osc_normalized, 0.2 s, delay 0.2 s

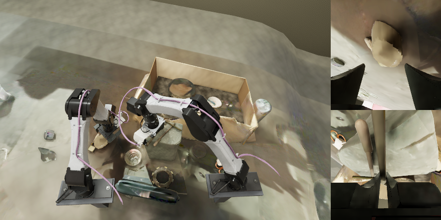R 273 -6 284, -3 -15 -99, 61 78 -13, 12. L 350 339 68, 20 23 -95, -64 -70 -31, 87. Camera -197 -6 1133, 56 -3 -83, -5 -100 0

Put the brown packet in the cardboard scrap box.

[-0.004, -0.010, -0.008, -0.014, 0.007, -0.002, 1.00, -0.002, 0.001, 0.002, 0.000, 0.000, 0.000, -1.00]
